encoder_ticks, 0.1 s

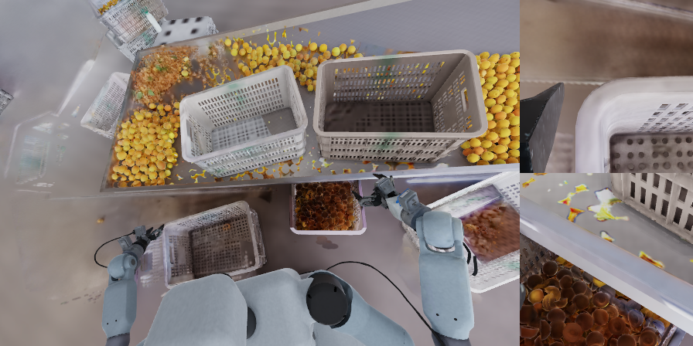R joints -133 51 110 121 51 -35 -51, 302 -468 535, 76 27 -60, 35 -94 1, 101. L joints 104 -23 -63 -98 -64 41 10, 454 538 350, 64 -5 -76, -6 -100 2, 67. Camera 90 -238 1429, 39 14 -91, -25 -94 -25
537,2623,3294,3422,2632,1651,1471,101,3230,1785,1334,928,1321,2509,2167,67

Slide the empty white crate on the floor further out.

537,2623,3294,3422,2632,1651,1471,101,3259,1836,1354,973,1284,2496,2157,66
